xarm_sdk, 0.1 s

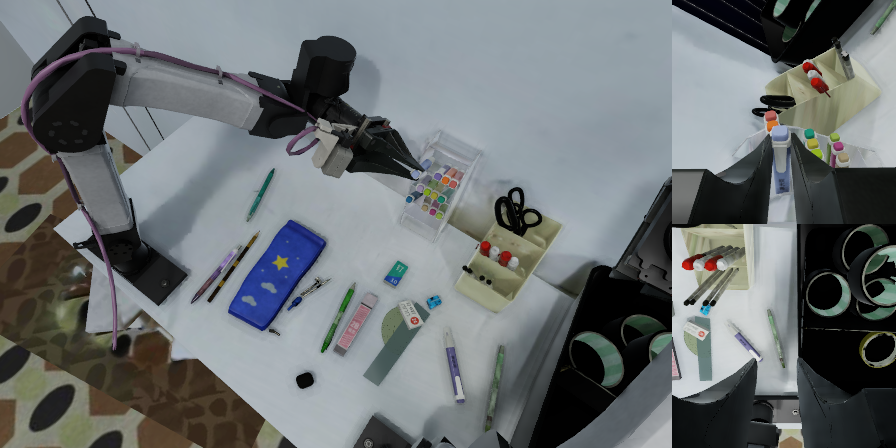R 283 -353 317, 49 -1 -87, 1 -100 2, 30. L 331 -69 226, -12 -98 -13, -59 18 -79, 12. Camera -36 -187 717, 40 28 -87, 58 -82 0
right.set_servo_cartesian([282.9, -353.2, 317.0, 178.8, -29.3, 1.3])
right.set_gripper_position(292)
left.set_servo_cartesian([331.4, -68.5, 226.0, -99.4, -37.1, 178.7])
left.set_gripper_position(122)

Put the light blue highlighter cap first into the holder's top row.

right.set_servo_cartesian([283.0, -352.9, 317.2, 178.8, -29.3, 1.3])
right.set_gripper_position(293)
left.set_servo_cartesian([336.6, -67.1, 223.0, -99.6, -37.4, 179.7])
left.set_gripper_position(0)
